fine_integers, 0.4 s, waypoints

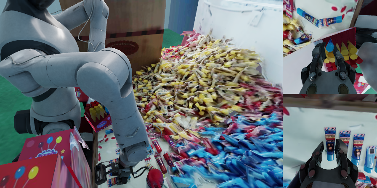R 205 -421 16, -35 0 -94, 0 100 0, 37. L 216 -35 126, 12 -29 -95, -99 -14 -8, 22. Camera 213 -747 735, 24 76 -60, 95 -30 0
20514,-42139,1562,-17,-27812,-28,3664,21550,-3542,12595,22267,-19667,4234,2221

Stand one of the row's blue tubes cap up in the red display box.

20464,-42123,1405,-12,-27836,-27,2746,21738,-3524,12410,22316,-19578,4219,1174
